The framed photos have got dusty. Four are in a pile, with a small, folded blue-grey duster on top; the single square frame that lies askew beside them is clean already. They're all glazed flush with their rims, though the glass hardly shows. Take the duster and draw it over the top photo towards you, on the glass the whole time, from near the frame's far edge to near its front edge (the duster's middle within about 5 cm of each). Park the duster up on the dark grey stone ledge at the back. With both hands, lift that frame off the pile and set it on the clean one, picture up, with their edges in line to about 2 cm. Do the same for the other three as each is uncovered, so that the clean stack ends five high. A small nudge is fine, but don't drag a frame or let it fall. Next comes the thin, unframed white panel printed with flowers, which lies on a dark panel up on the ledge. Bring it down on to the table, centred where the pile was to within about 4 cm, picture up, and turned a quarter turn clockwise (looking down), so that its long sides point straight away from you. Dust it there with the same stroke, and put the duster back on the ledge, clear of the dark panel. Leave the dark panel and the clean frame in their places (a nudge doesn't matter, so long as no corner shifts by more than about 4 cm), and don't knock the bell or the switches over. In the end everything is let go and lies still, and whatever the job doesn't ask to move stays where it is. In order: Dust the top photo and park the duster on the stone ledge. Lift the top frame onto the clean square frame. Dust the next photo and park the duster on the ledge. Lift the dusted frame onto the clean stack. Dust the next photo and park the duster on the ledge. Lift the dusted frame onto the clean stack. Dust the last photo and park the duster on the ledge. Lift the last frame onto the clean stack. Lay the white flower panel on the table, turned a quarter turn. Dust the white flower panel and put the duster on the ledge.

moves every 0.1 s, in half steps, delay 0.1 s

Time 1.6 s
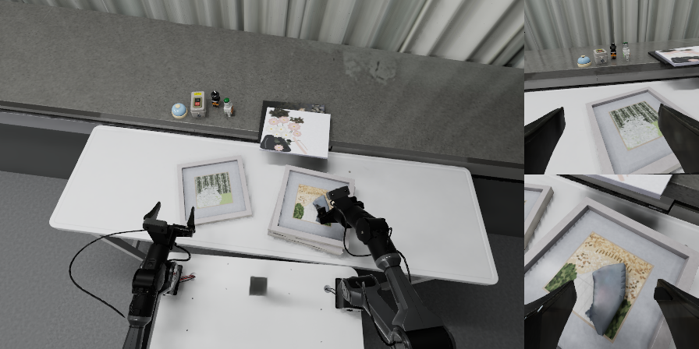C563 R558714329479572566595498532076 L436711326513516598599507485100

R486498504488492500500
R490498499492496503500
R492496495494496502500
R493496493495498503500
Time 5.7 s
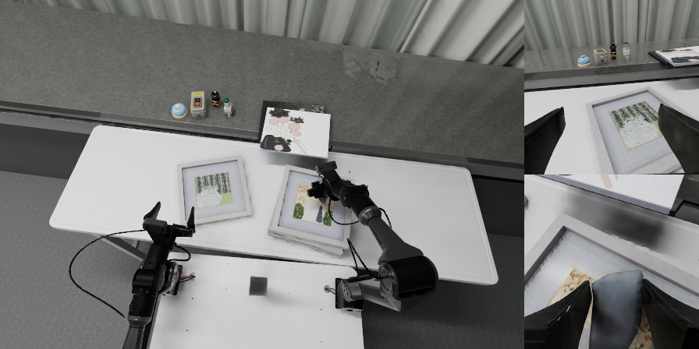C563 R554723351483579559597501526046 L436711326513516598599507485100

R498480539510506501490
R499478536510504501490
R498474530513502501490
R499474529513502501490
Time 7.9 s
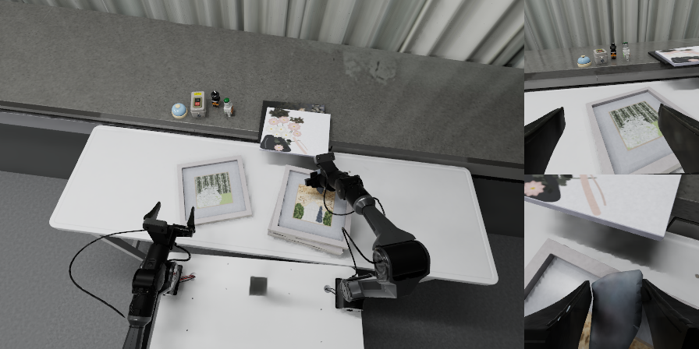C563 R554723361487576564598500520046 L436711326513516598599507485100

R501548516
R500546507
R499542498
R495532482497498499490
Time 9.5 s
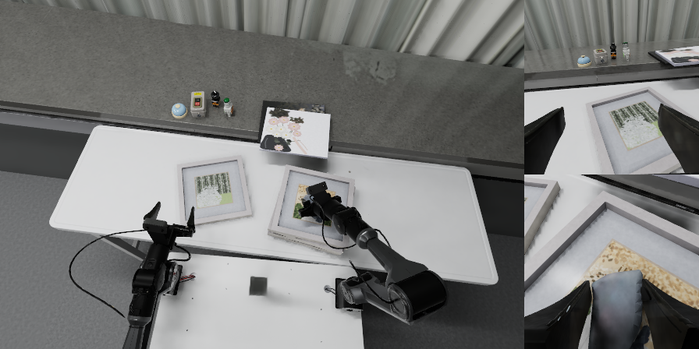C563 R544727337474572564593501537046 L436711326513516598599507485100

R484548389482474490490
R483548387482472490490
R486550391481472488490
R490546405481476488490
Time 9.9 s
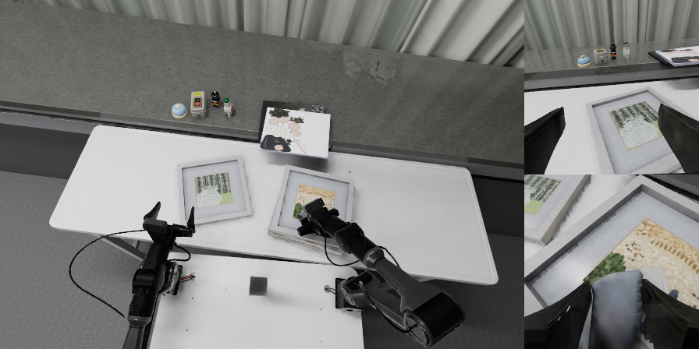C563 R540727323465572560587500550046 L436711326513516598599507485100

R496544419481480488490
R504516446481488488490
R510490468483494487490
R512470500485502488490
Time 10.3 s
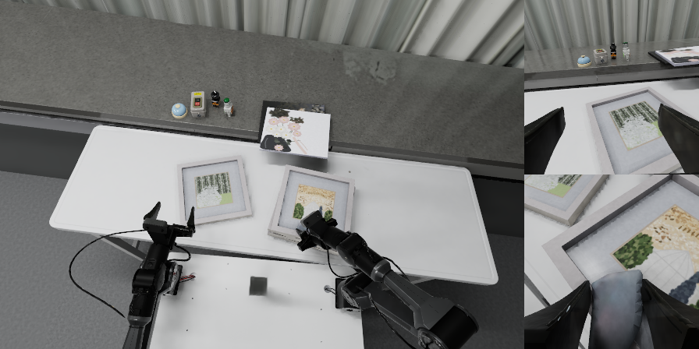C563 R538727313461574554581500558046 L436711326513516598599507485100

R509456530487510491490
R514466555489516490490
R520484570486520490490
R523498578486520490490
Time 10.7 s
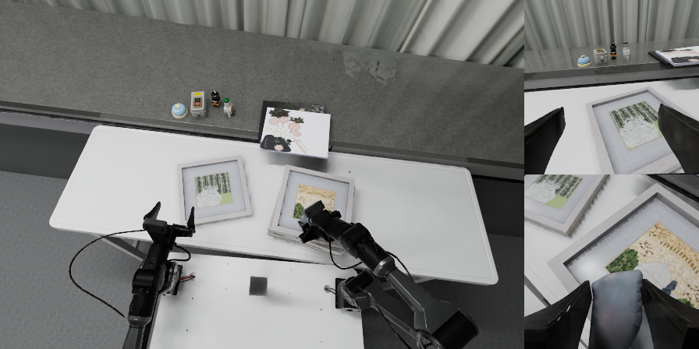C563 R539717319465576555584500554046 L436711326513516598599507485100

R527502580487520491490
R528502582489520490490
R527500580489520493490
R530500581490518495490
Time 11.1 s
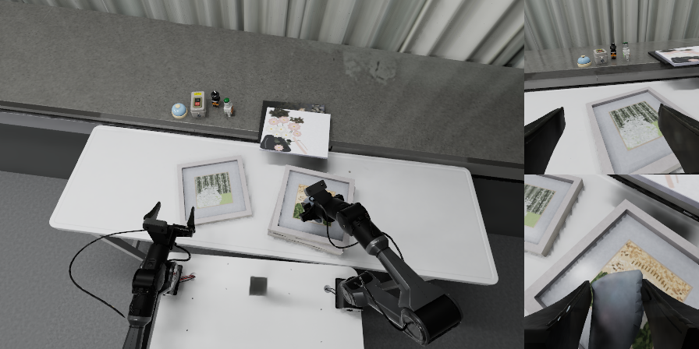C563 R542713332474578557590498544046 L436711326513516598599507485100

R534502580490518495490
R536502579490518495490
R535502577491518496490
R537502578493518497490
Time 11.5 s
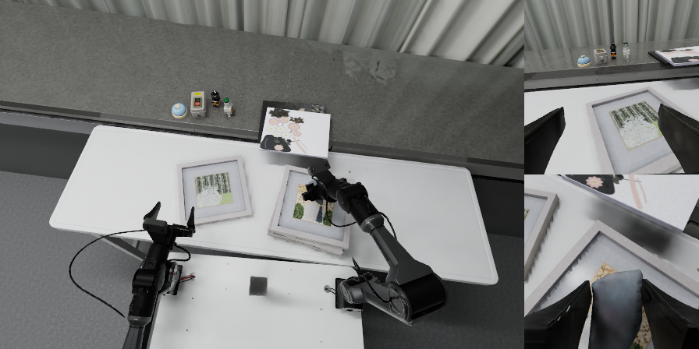C563 R547710346481579559594497535046 L436711326513516598599507485100

R541502576493518497490
R544502577493518497490
R547502574494518499490
R547500574494516499490
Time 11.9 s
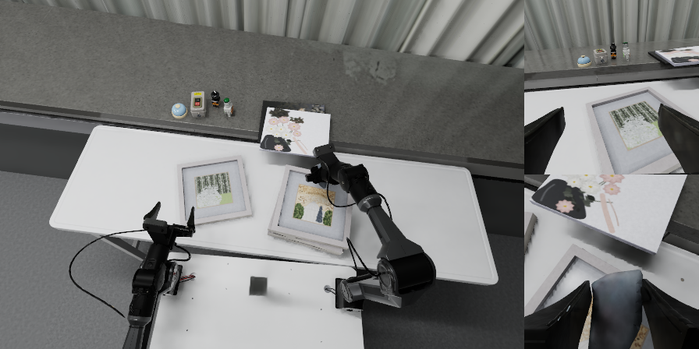C563 R552708359487579560596496526046 L436711326513516598599507485100

R549500573497516499490
R550500572497516499490
R552498571498516501490
R554498570498516501490
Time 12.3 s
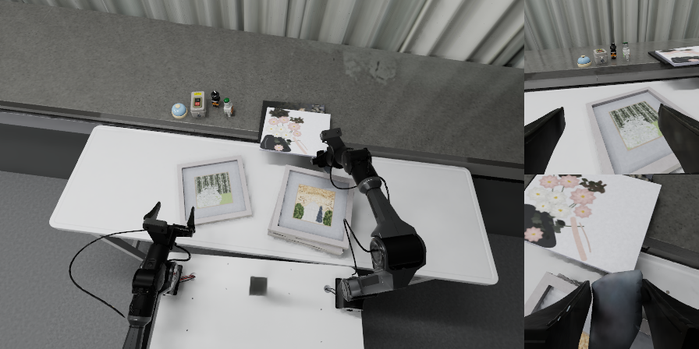C563 R559707373492579561598496518046 L436711326513516598599507485100

R556498571498516501490
R555496569501516502490
R557498568501516502490
R558496565502516503490
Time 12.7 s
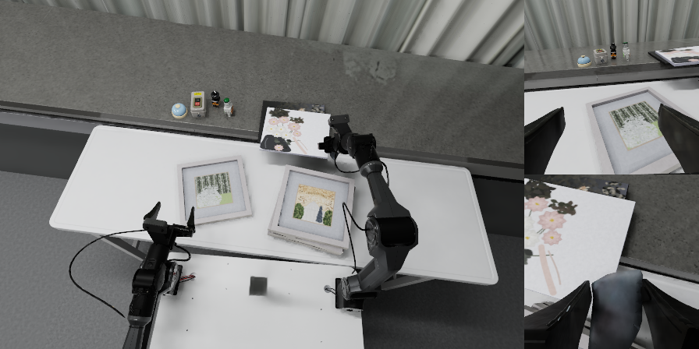C563 R567706385497578563599496509046 L436711326513516598599507485100

R559494564504514502490
R563494562504514502490
R563494562505514504490
R562494560505514504490
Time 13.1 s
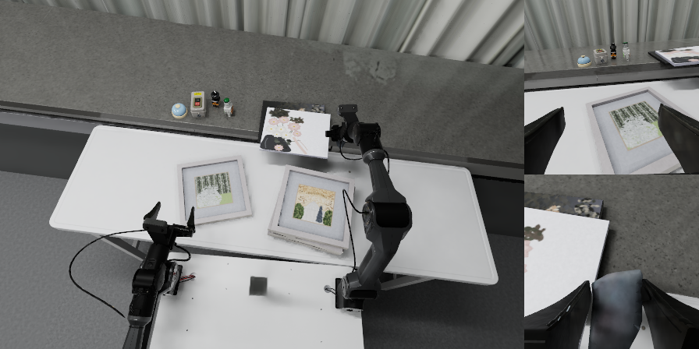C563 R575708396501577564600496503046 L436711326513516598599507485100

R563496559508514505490
R562496558508514505490
R564494557508514505490
R560498550508514505490
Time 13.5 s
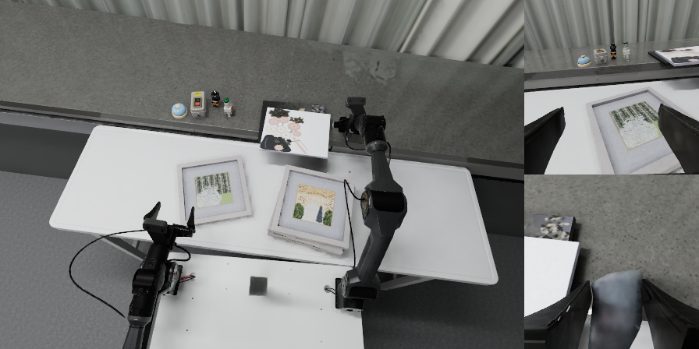C563 R586712409506576565600497495046 L436711326513516598599507485100

R555500546510514505490
R539506532509510504490
R526510522509506504490
R513498513508504502525
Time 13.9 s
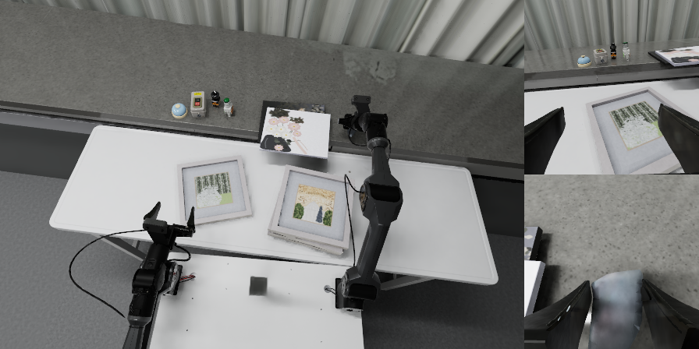C563 R593719416508576565599499489046 L436711326513516598599507485100

R510486508510502501526
R508476502508502502521
R507470500508502502500
R507466496508502502500
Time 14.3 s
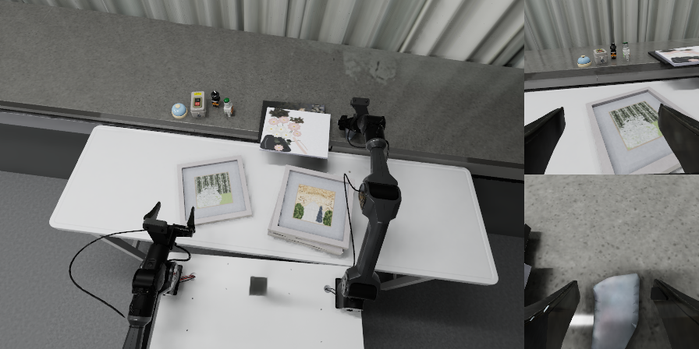C563 R594723418509575566599499488070 L436711326513516598599507485100

R507460496508502502500
R505438485508502502500 L521500503489512502485
R504416476507500503500 L545502507476522503485
R493418448503496505500 L556498510473528505492
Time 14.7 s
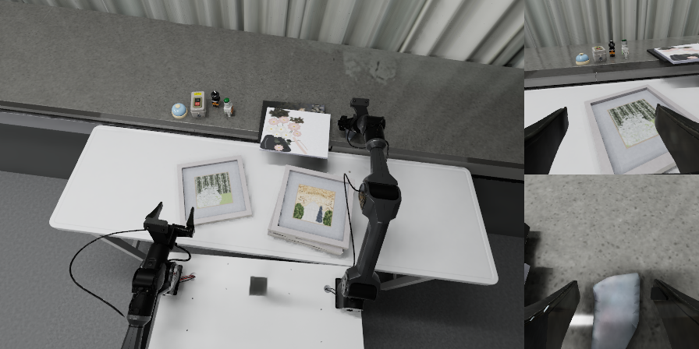C563 R593722418509575566599499488070 L437713326516521596598507482090

R485428424500492507500 L557480511479528504500
R478442412498488508500 L555474512484524501500
R477458408498486508500 L558474513484524501500
R480468409498486508500 L560472516486524500500
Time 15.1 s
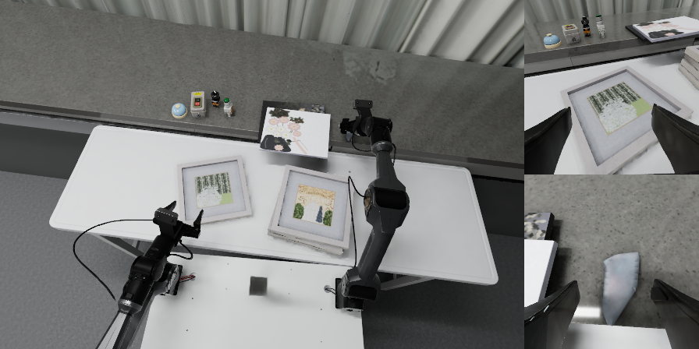C563 R590716407503577563600503493070 L445715326529538588594507466085

R481476410499488510500 L563472517485524498500
R483482409499488510516 L566474518485522498500
R485488408498490511516 L566476518485522498500
R485492408496490509508 L567476517486522500500
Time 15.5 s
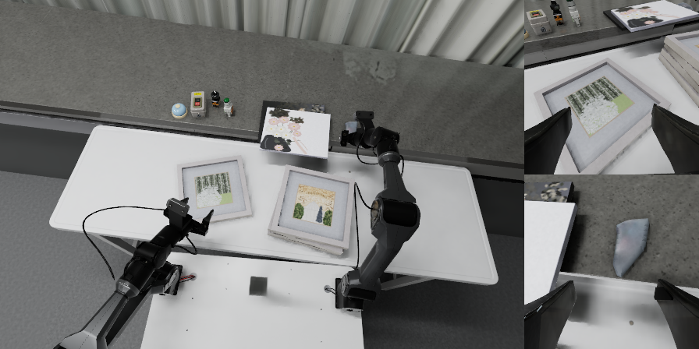C563 R587715392495580560600507500081 L454716328539550578589504454085

R486496410496490509500 L567478517486520500500
R485502408496490509500 L569480516486520500500
R485506408496488512500 L567484512485520498500
R485510408496488512500 L569486508485520498500
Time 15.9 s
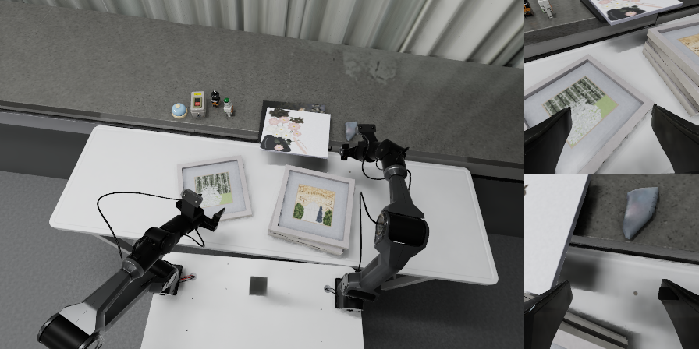C563 R585715378489581558599510506085 L464716330545558568583500444085

R483512406494488513500 L571486507485520498500
R481516403492490514500 L571488505485518498500
R479520402492488514500 L580490504483520499500
R475522400491488515500 L591494502481522500500
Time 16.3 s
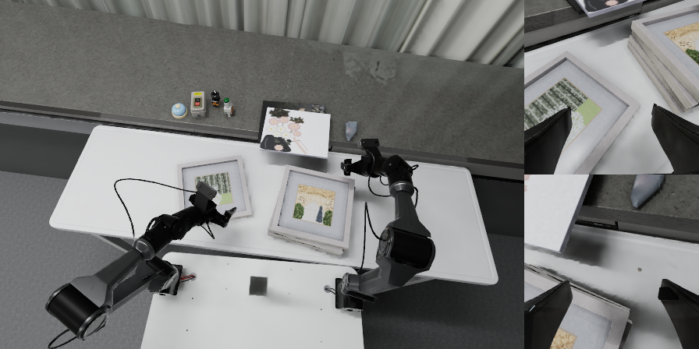C563 R585716366484581557599512511085 L472717331549565558578497438085

R473524401491486515500 L597494500481524500500
R470524400492486517500 L599494496480524498500
R466526401490486518500 L598494495480524498500
R463526400491486520500 L599494492480522498500
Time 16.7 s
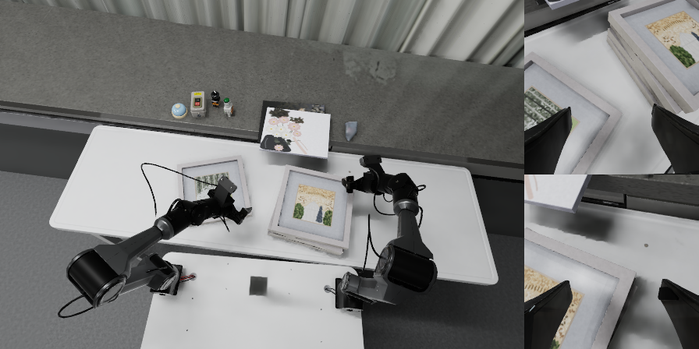C563 R584718350479581555598513517085 L487721333553573543570491429085

R459528401491484520500 L600492489482522497500
R457528402492484521500 L597490486481522496500
R454526408491484523500 L591488483482522495500
R456522431491488523500 L571482481487518494500
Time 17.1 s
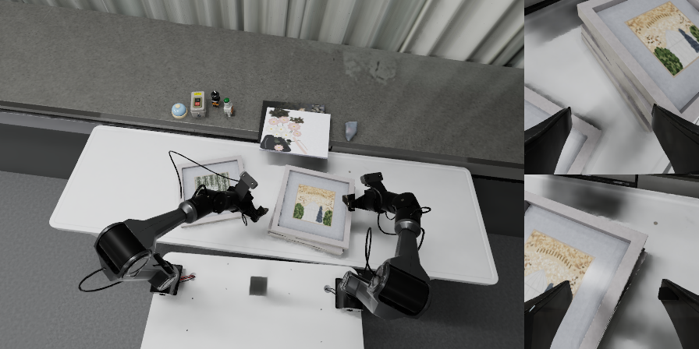C563 R582720336476581554596514522085 L501725334554578530563485424085

R455520441492490524500 L561476480489516493500
R455520448492490524500 L554472480489514493500
R455520451492490524500 L551470480490514492500
R453518456492490524500 L545466478492512491500
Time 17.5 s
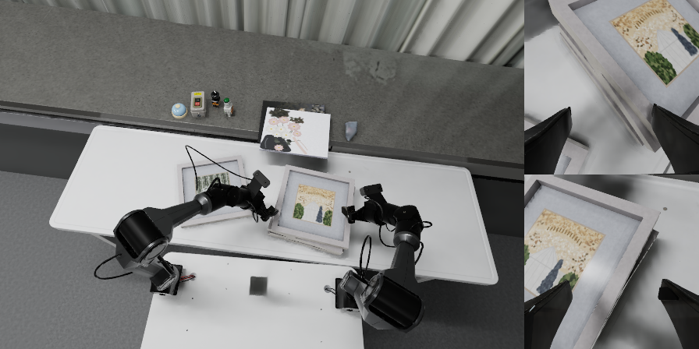C563 R581721328474581552596515525085 L509728334555581522559482421085

R455516462492492524500 L538464478492512491500
R457514466493492526500 L536460478492512491500
R457512470493494526500 L533460477495510492500
R457512470493492526500 L533458477495510492500
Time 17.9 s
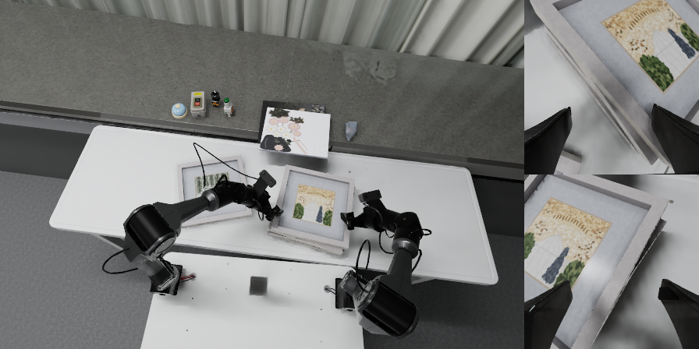C563 R580722324473581552595514527085 L513730334555581518556480420085

R456512471491492527500 L533458477494510490500
R457512473491492527500 L528458477494508490500
R457512477491494527500 L521456477495508492500
R459510483493494526500 L518452477496508490500
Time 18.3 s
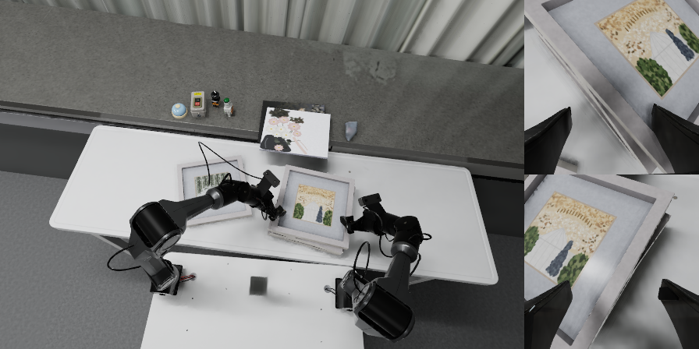C563 R579723321472581552595515528085 L516731334555582516555479419085

R460510485493494526500 L516450476496506490500
R461508487493494526500 L514450477496506490500
R462508489491496527500 L514452477496506490500
R461508487491496527500 L512458481497506492500
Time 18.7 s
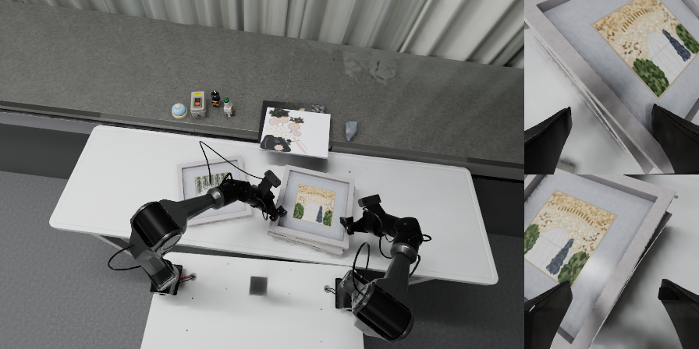C563 R579723321471581552595515529085 L517730334556582514554477419085

R465508489492496521500 L509468487498504494500
R476506492493496516500 L505482492
R485502495496496509500 L502492496
R491500496499498506500
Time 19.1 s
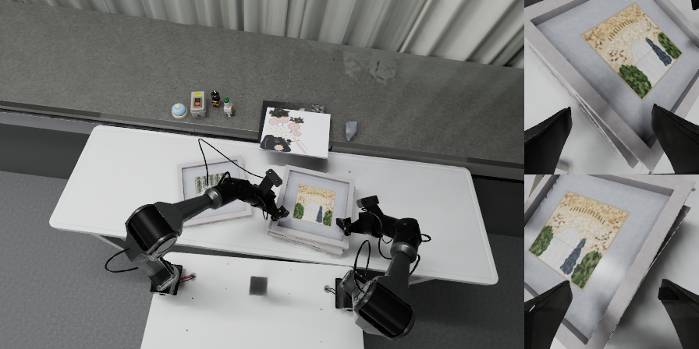C563 R575724319464579549593524529085 L518725332559580512551475418085

R496500498
hold
hold
hold
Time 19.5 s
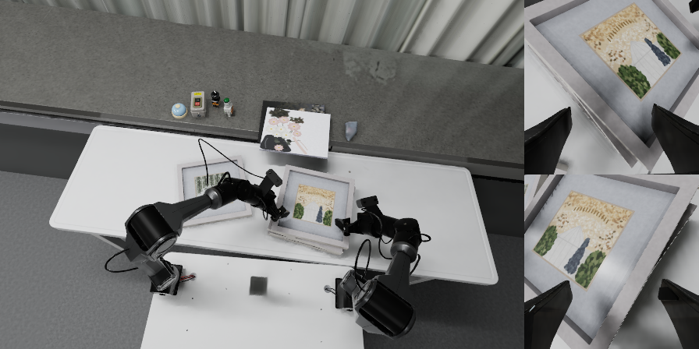C563 R574724319462579549592526529085 L518725332559580512551475418085

R498514501 L503518501
R497530502497500499500 L506534498
R495534503 L509544499
R492532505 L509552499
R492526505 L506550498
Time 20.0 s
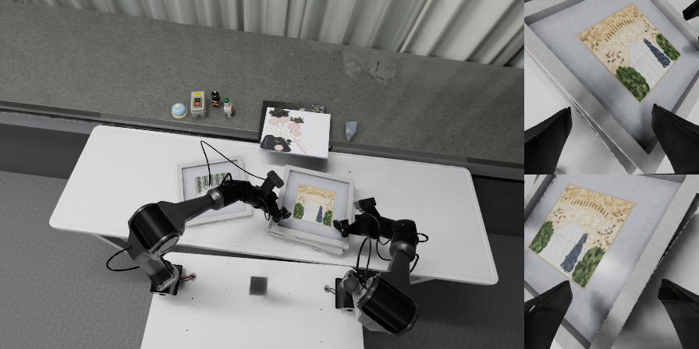C563 R573728319461579548592527529085 L520728331560579512551474418085

R492522505 L503546498
R493516504502498499500 L502538496
R492514503 L501532497
R485506498499494503500 L504520491499504503500
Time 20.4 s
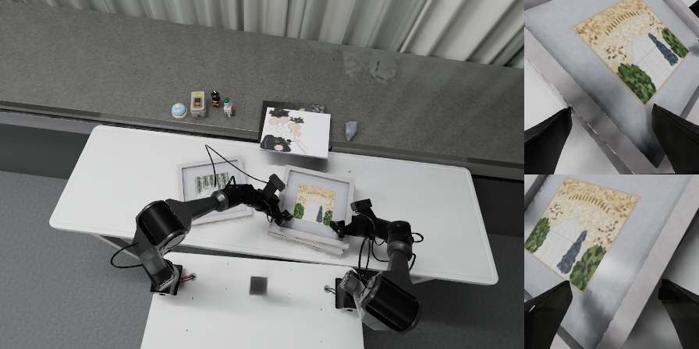C563 R571731319461579548592528529085 L522732331561579513551474418085

R477502493499492506500 L507516484499506503500
R462496489497488514500 L513508475500510500500
R449492483496484519500 L522500467499512498500
R448486485497484518500 L525486472502512496500
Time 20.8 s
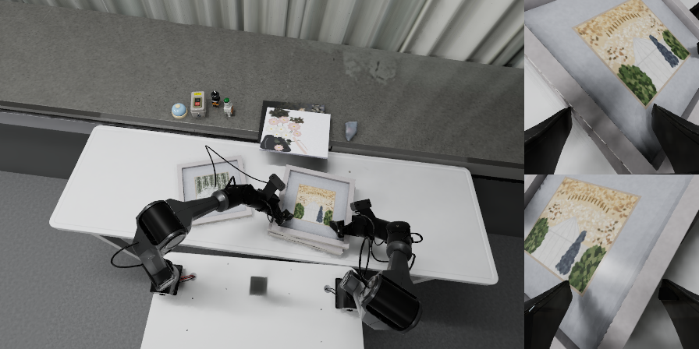C563 R571731320462579549592527529086 L522732331561578513552473419085

R447480486498484520500 L529470475504512495500
R448464488502484518500 L528452477507510493500
R450450492506484517500 L529432482512510493500
R451440493508484516500 L529422482515512490500
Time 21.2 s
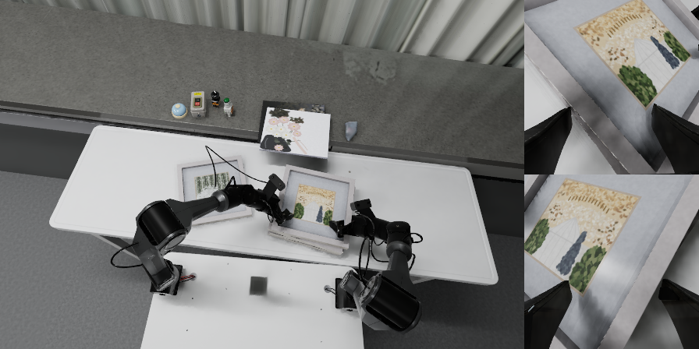C563 R571730320461578549592528528086 L522731331561578514554473420085

R452438492509482514500 L532416482517512489500
R455452488506482513500 L532432480515514490500
R455466486504482514500 L534446479514514491500
R455474486501482513500 L534458479512514490500
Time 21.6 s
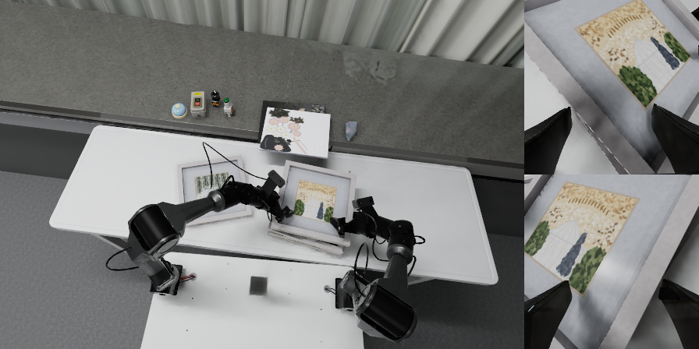C563 R571725320461576552592527529086 L522725332561578516554475420085

R456478487501482513500 L535460480511514491500
R455478488501482513500 L535460480512514490500
R455478488501482513500 L535460480512512490500
R455478488501482513500 L533460481512512490500
R455478488501482513500 L535462480511512491500
R430476487500480512500 L505466478512510493500
R408476485500478512500 L476470473510506494500
R391476484500478512500 L456476471508504495500
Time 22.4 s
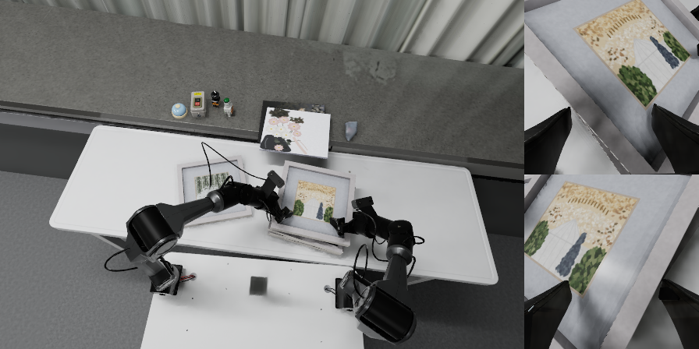C563 R569724320461576552592526530087 L520725331560578517554475420086

R387480482500478512500 L447478472508504495500
R389480485501480509500 L445482476508502495500
R393478487500482507500 L443482477510502496500
R394476493503484505500 L442484480507500496500
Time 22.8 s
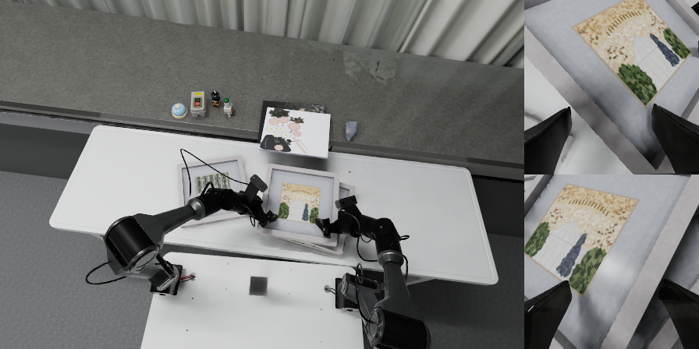C563 R556724320458576550590526536087 L506725327559579519558474423086

R395474502506484506500 L440486484507500496500
R399468512509484504500 L439488486505500497500
R400464521514484503500 L440488488502498496500
R399456535518484503500 L440492488501498497500
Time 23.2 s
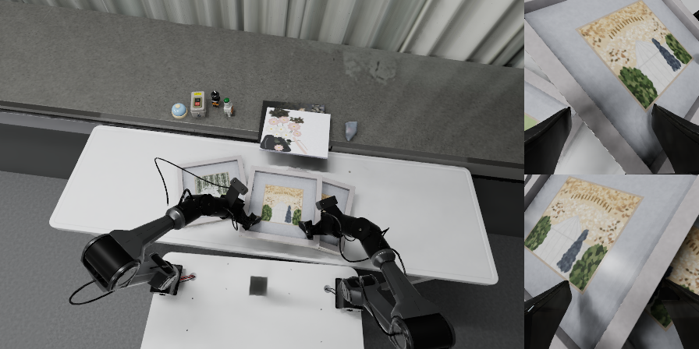C563 R542725318455578544587527541087 L492724326558578524564475427086

R400448547524484504500 L439496486498498497500
R400442559528484506500 L441498485496498498500
R399436564530484507500 L441500485493498497500
R396434568531482509500 L443504484491498496500
